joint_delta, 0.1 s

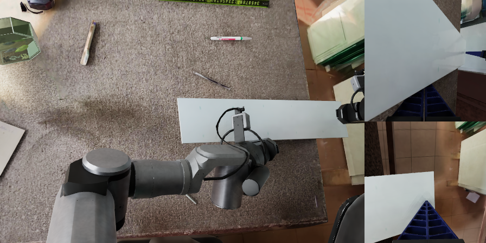R joints -27 -52 17 -69 -47 72 -89, 390 -482 1, 20 -13 -97, 5 -99 15, 0. L joints -47 11 -78 -86 7 44 -24, 300 -203 13, 41 -59 -69, 7 -74 67, 5. Camera 141 185 841, 25 -18 -95, -2 -98 18

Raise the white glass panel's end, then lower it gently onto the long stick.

R502505504505499503498500 L486501493509507492492495
